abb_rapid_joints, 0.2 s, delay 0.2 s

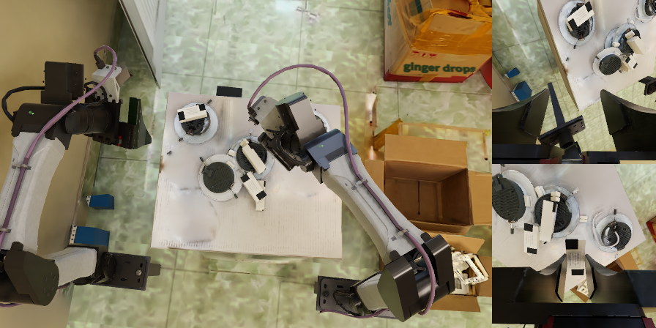R joints 35 95 75 -42 -6 -19, 308 -90 134, 32 35 -88, 81 -58 7, 30. L joints 2 81 72 -56 25 6, 294 251 185, 39 -42 -82, -24 -91 35, 86. Camera 31 -28 1037, 25 3 -97, 11 -99 0
T_ROB_R: MoveAbsJ [34.5,95.1,75.3,-42.3,-6.2,-19.4], vmax, fine, tool0;
T_ROB_R: g_MoveTo 29.6;
T_ROB_L: MoveAbsJ [2.1,81.0,71.6,-56.5,25.5,5.9], vmax, fine, tool0;
T_ROB_L: g_MoveTo 86.4;

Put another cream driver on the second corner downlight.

T_ROB_R: MoveAbsJ [27.3,103.5,85.8,-50.0,-13.7,-32.8], vmax, fine, tool0;
T_ROB_R: g_MoveTo 0.0;
T_ROB_L: g_MoveTo 87.0;
